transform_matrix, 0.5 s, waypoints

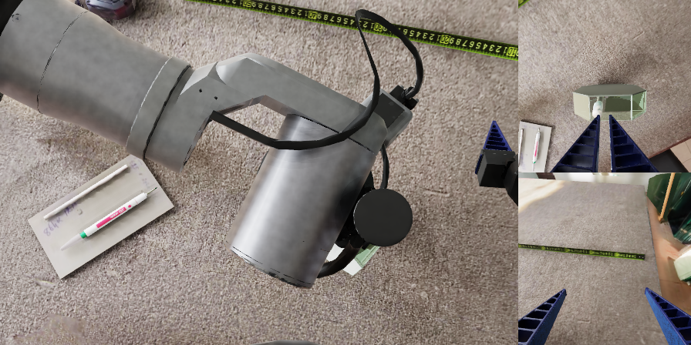R 440 -215 207, 81 13 -58, 17 -99 1, 103. L 316 -7 179, 25 -13 -96, -47 -88 -1, 14. Camera 143 27 860, 26 7 -96, 24 -97 0
right matrix: 0.567 0.166 0.807 0.440 0.101 -0.986 0.132 -0.215 0.818 0.006 -0.576 0.207; gripper: 0.103
left matrix: 0.847 -0.467 0.253 0.316 -0.450 -0.884 -0.127 -0.007 0.283 -0.006 -0.959 0.179; gripper: 0.014

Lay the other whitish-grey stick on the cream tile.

left matrix: 0.881 -0.461 0.105 0.325 -0.458 -0.887 -0.055 -0.017 0.119 0.001 -0.993 0.122; gripper: 0.013
